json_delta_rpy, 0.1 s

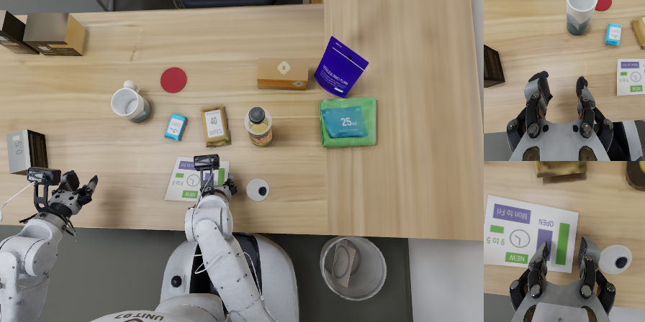R 378 -38 20, 50 5 -86, 10 -99 0, 60. L 371 332 141, 76 -7 -65, -9 -100 0, 49. Camera 305 -200 936, 14 10 -98, 1 -99 -10

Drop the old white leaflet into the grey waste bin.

{"right": {"position": {"x": 0.4, "y": -1.0, "z": -2.1}, "rotation": {"roll": -0.2, "pitch": -0.1, "yaw": 0.1}, "grip": 0.49}, "left": {"grip": 0.42}}
